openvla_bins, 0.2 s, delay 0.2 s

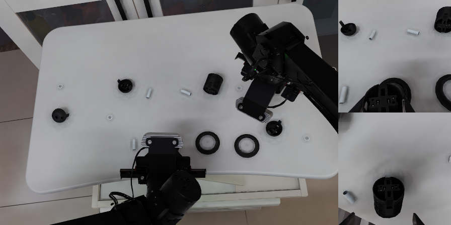R 238 -70 866, 33 13 94, -79 -50 35, 55. L -11 77 837, 3 -60 80, 100 1 -3, 36. Camera 849, -13 -40 -90

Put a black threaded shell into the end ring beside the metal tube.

128 128 128 128 128 128 161 128 122 131 128 128 128 0
